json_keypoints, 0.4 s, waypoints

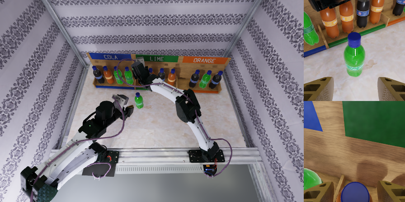R 530 88 167, 88 18 -44, 21 -98 2, 47. L 252 143 182, 75 -48 -45, -54 -84 1, 48. Camera -104 1 848, 49 1 -87, 0 -100 -1
{"right": {"points": [424.9, 66.5, 220.5, 523.4, 120.5, 166.6, 537.3, 54.8, 168.0]}, "left": {"points": [161.7, 201.0, 236.3, 233.7, 114.8, 182.1, 270.1, 172.1, 181.7]}}

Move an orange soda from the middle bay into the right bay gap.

{"right": {"points": [425.1, 66.4, 220.1, 528.0, 100.1, 166.9, 533.0, 75.9, 167.1]}, "left": {"points": [161.7, 201.0, 236.3, 233.9, 114.9, 182.1, 270.0, 172.0, 181.6]}}
